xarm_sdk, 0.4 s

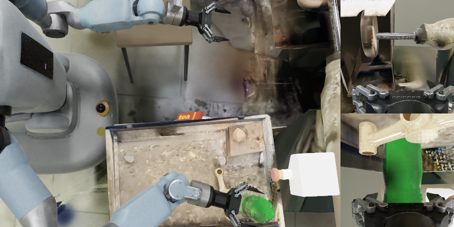R 708 -433 586, 94 -29 -17, 30 95 0, 103. L 663 208 570, 96 -14 -26, -14 -99 2, 104. Camera 421 -296 1656, 1 18 -98, 100 -5 0
right.set_servo_cartesian([707.5, -432.5, 585.5, 178.4, 80.2, 161.0])
right.set_gripper_position(843)
left.set_servo_cartesian([663.3, 208.4, 570.2, 176.4, -75.0, -4.4])
left.set_gripper_position(850)

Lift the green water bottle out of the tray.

right.set_servo_cartesian([708.2, -432.0, 567.2, 178.3, 80.1, 160.8])
right.set_gripper_position(850)
